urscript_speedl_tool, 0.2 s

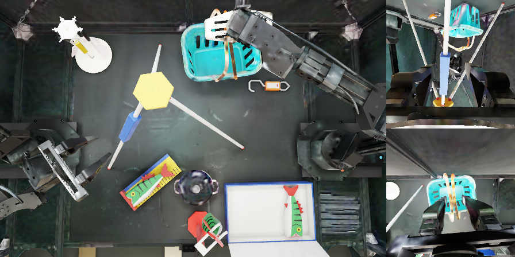R 106 624 314, -3 88 47, 100 -2 9, 39. L -212 610 6, 75 33 57, -62 9 78, 44. Camera 888, 1 100 9, 100 -1 0

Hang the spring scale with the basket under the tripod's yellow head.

speedl(in_tool([-0.037, 0.089, -0.070, 0.12, -0.16, 0.52]), a=5) # right
rq_move(88) # right
speedl(in_tool([0.000, 0.000, 0.000, 0.00, 0.00, 0.00]), a=5) # left
rq_move(68) # left
